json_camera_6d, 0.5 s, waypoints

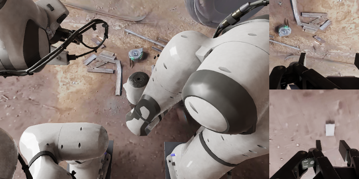R 17 119 941, 1 45 89, -34 84 -42, 40. L -247 -173 684, 4 -2 100, -100 -5 4, 89. Camera 969, -2 -46 -89
{"right": {"position": [0.017, 0.119, 0.941], "rotation": [0.939, 0.303, -0.161, -0.343, 0.841, -0.418], "gripper": 0.040}, "left": {"position": [-0.247, -0.173, 0.684], "rotation": [-0.047, 0.999, 0.017, -0.998, -0.048, 0.043], "gripper": 0.089}}

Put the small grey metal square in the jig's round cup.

{"right": {"position": [0.022, 0.161, 0.997], "rotation": [0.941, 0.292, -0.170, -0.337, 0.842, -0.422], "gripper": 0.040}, "left": {"position": [-0.247, -0.173, 0.684], "rotation": [-0.048, 0.999, 0.017, -0.998, -0.048, 0.043], "gripper": 0.089}}
